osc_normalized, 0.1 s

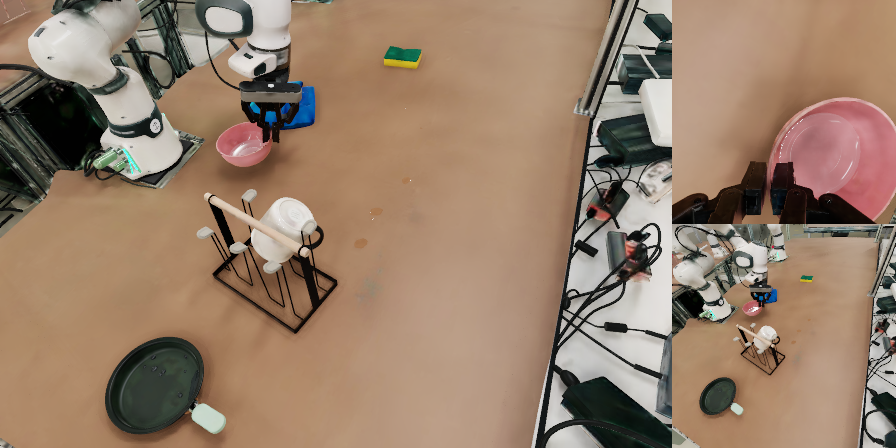R 313 98 81, -18 -11 -98, -83 -51 21, 4. Camera 878 -593 739, -34 56 -75, 91 41 -11

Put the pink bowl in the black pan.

[0.012, -0.047, 0.060, 0.001, -0.001, 0.019, 1.00]
